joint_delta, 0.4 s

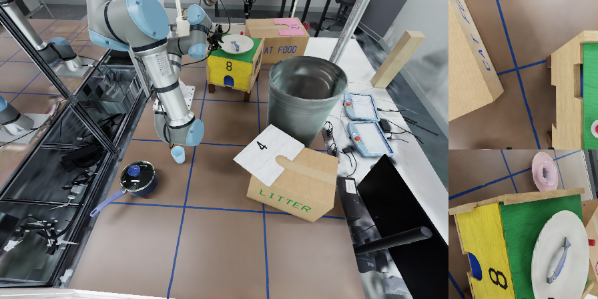R joints 24 -57 134 -82 95 -72, 331 -12 414, 32 61 -72, 34 64 69, 23. L joints -70 -117 -124 -49 226 -13, 492 402 396, 0 -1 -100, -28 -96 2, 36. Camera 413 -1126 991, -3 57 -82, 100 5 0

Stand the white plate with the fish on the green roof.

R500500502498501500499 L500500500500500500499
